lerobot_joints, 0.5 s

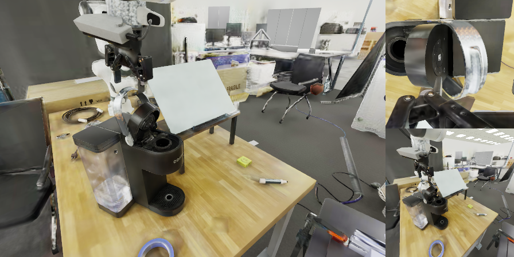R joints -7 24 22 -81 -10 113 92, 714 139 422, 18 4 -98, 96 23 18, 87. Camera 216 411 584, 59 -64 -49, -74 -67 -1
{"j1.pos": -6.5, "j2.pos": 23.7, "j3.pos": 22.2, "j4.pos": -80.6, "j5.pos": -10.0, "j6.pos": 112.7, "j7.pos": 91.6, "grip.pos": 100}

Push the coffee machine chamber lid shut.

{"j1.pos": -4.9, "j2.pos": 24.0, "j3.pos": 21.3, "j4.pos": -79.6, "j5.pos": -9.4, "j6.pos": 111.5, "j7.pos": 90.7, "grip.pos": 100}
